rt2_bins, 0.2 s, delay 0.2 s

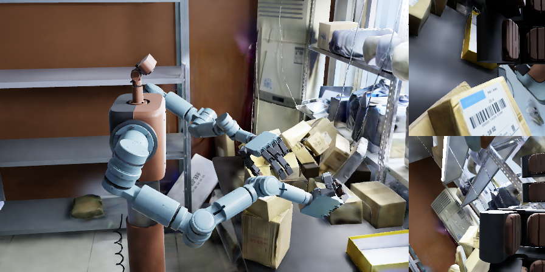R 678 -249 330, 9 87 48, -56 -35 75, 42, tips -73 -72 109, -80 -123 116, -58 -137 114, -14 -82 62, 5 -91 50. L 490 -174 320, 38 -5 -92, 63 -72 30, 121, tips -79 55 118, -106 189 104, -82 202 100, -12 83 62, 8 91 51. Base. Head 0 50. Camera 201 -1536 966, 3 94 -34, 100 -3 0

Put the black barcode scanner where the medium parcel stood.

0 128 128 128 128 128 128 176 128 128 128 128 128 128 128 128 128 128 128 128 128 128 128 130 132 136 125 123 128 42 128 128 128 128 128 128 128 128 128 128 128 128 128 128 128 128 128 128 128 128
